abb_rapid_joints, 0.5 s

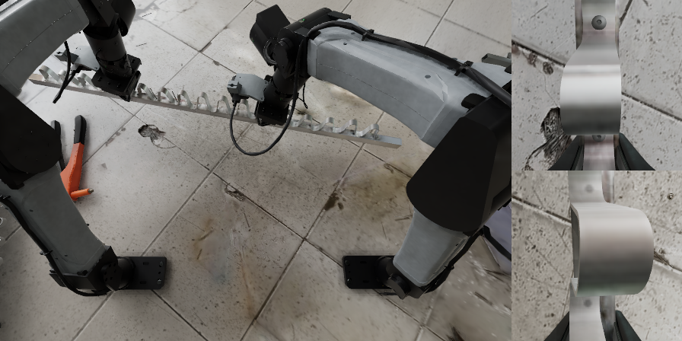R joints 34 122 103 -59 -13 -43, 362 -24 87, 4 30 -95, 98 -21 -3, 23. L joints -5 129 116 -79 -19 -83, 433 328 94, -1 32 -95, 98 -19 -7, 19. Camera 79 -11 547, 30 1 -95, 0 -100 -1
T_ROB_R: MoveAbsJ [33.7,121.9,102.7,-59.1,-13.1,-43.0], vmax, fine, tool0;
T_ROB_R: g_MoveTo 22.6;
T_ROB_L: MoveAbsJ [-4.5,128.7,115.7,-78.8,-18.9,-83.2], vmax, fine, tool0;
T_ROB_L: g_MoveTo 19.2;

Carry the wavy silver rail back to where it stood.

T_ROB_R: MoveAbsJ [49.7,131.8,119.0,-59.8,-4.0,-11.3], vmax, fine, tool0;
T_ROB_R: g_MoveTo 12.2;
T_ROB_L: MoveAbsJ [6.9,137.4,129.5,-71.1,-14.9,-53.0], vmax, fine, tool0;
T_ROB_L: g_MoveTo 7.1;
